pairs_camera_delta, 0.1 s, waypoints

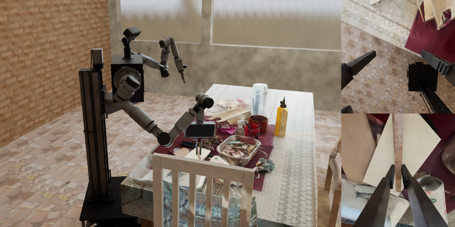R 151 211 1819, 0 94 34, 100 -1 3, 13. L 95 -254 2509, 29 88 37, 9 37 -93, 92. Base. Head -23 40. Camera 884, 0 -94 -34

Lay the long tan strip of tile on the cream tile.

R: position x=+0 y=+3 z=+2 rotation rx=-0.1 ry=+0.0 rz=+0.1 grip=-13 | L: position x=+0 y=+0 z=+0 rotation rx=+0.3 ry=+0.1 rz=+0.1 | base forward=+0 left=+0 turn_left=+0.0 | head pan=+0.0 tilt=-0.3
